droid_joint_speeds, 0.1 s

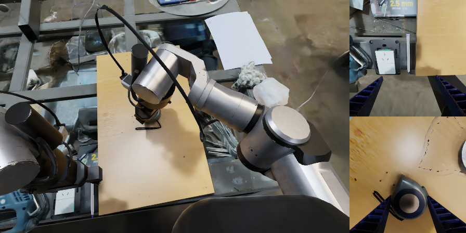R joints -97 -11 57 -50 -73 82 -80, 469 109 25, 20 23 -95, 76 -65 1, 67. L joints 77 113 97 -135 112 84 32, 229 289 101, 0 0 -100, 12 -99 0, 103. Camera 134 45 668, 44 -2 -90, -5 -100 0

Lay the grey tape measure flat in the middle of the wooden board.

[-0.01, 0.01, 0.01, 0.03, 0.01, 0.01, 0.00, 0.18, 0.00, 0.00, 0.00, 0.00, 0.00, 0.00, 0.00, 0.00]
